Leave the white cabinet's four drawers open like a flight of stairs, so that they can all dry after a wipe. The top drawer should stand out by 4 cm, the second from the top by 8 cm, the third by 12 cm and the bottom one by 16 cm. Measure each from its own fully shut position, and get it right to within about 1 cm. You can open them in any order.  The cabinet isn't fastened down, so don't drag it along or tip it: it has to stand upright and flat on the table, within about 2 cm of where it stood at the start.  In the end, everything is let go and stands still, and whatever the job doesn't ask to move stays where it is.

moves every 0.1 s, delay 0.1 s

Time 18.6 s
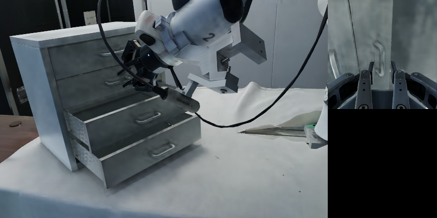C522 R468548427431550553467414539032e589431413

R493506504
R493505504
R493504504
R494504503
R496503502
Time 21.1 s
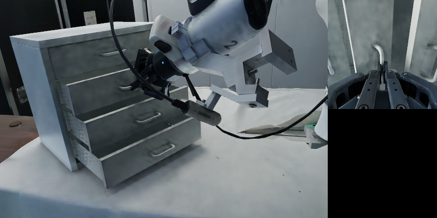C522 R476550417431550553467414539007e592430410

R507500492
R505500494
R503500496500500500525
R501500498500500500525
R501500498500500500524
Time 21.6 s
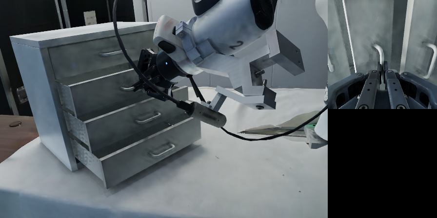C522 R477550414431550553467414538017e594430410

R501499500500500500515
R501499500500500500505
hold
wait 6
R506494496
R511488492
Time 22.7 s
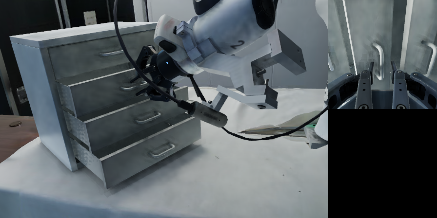C522 R478550414431550552467414539032e597429411

R514475490
R512468493
R502460504
R493458513
R482471522
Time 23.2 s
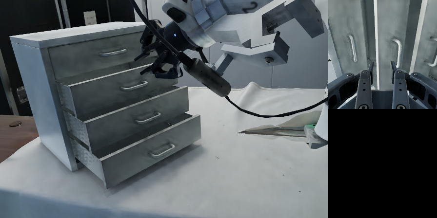C522 R482534412431549553468413538032e609428414

R477486524
R477496522
R479500518
R482502514
R485506512
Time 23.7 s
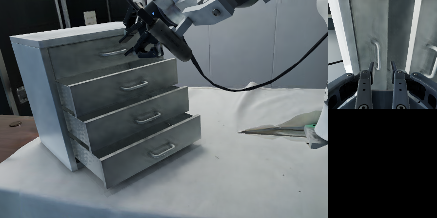C522 R472527424431550553467414538032e608428416

R487505508
R491502505
R493503504
R493504504
R492505504
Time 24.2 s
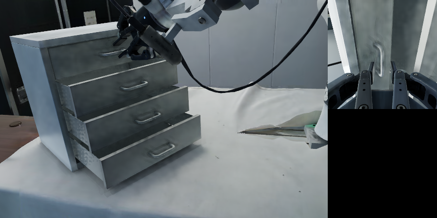C522 R468529428431550553467414538032e603428415

R492505504
R493504504
R493504504
R495503503
R497502501
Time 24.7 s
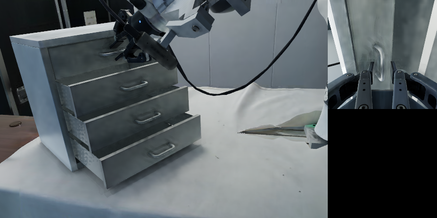C522 R465530430431550553467414538032e600429415

hold
hold
hold
hold
hold
hold
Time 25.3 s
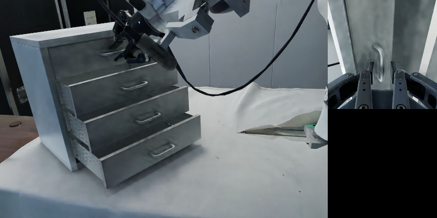C522 R464531430431550552467414539032e599429415

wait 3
R499500500500500500468
R499500500500500500468
R500500500500500500471
R501500500500500500481
R506500494500500500491
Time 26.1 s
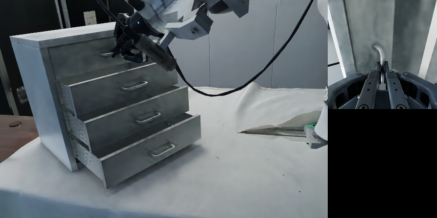C522 R464531430431550552467414539008e599429415

R510499489500500500493
R511499488500501500493
R510499490500501500493
R507499493
R507499493
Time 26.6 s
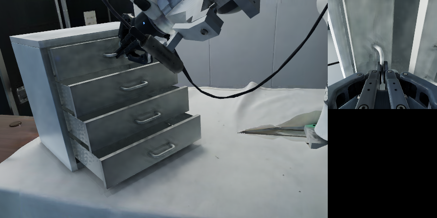C522 R468531426431550553467414539007e601428415

R507499493
R506499493
R506499493
R506499493
R504499495500500500525
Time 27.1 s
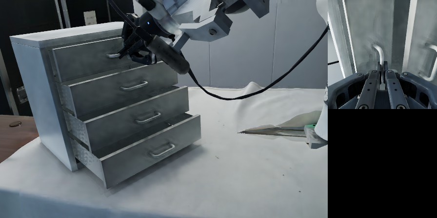C522 R470531423431550553467414539007e603428415

R502499498500500500525
R501499499500500500524
R501500500500500500515
R501500500501500500505
hold
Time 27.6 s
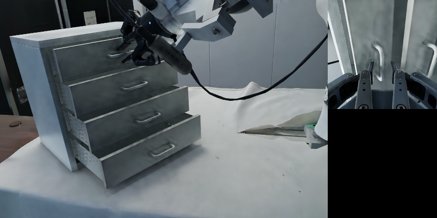C522 R471531422431550553467414539032e604428415

hold
hold
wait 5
R507494495
R514488489
R522477484500500499540
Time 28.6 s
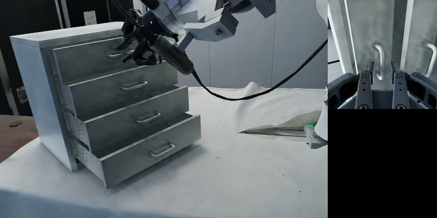C522 R473529420431549553467413538032e608428415

R524471482500500499540
R520471486499501499540
R516476489500501500540
R507490495500500499535
R502499498500500499526
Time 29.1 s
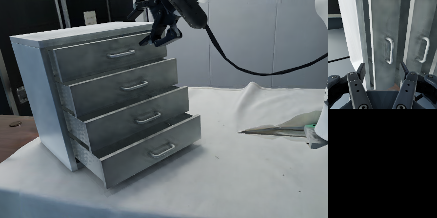C522 R482516414431549553467414538067e622428418

R500503501500500499516
R499501500500500500507
hold
hold
hold
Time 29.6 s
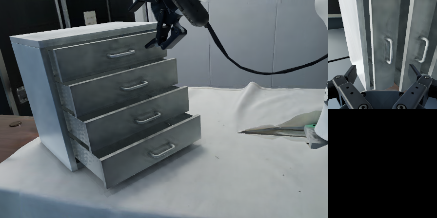C522 R482516414431550553467414538088e623428418

hold
hold
hold
hold
hold
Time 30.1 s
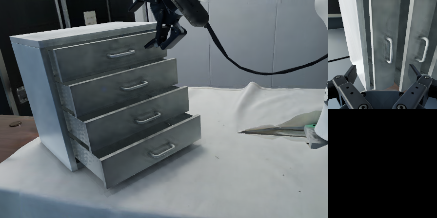C522 R482516414431550553467414538088e623428418

hold
hold
hold
hold
hold
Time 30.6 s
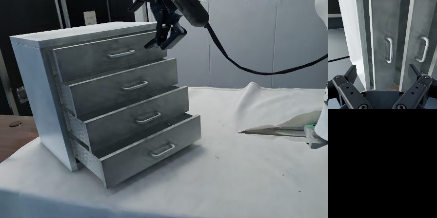C522 R482516414431550553467414538088e623428418

done
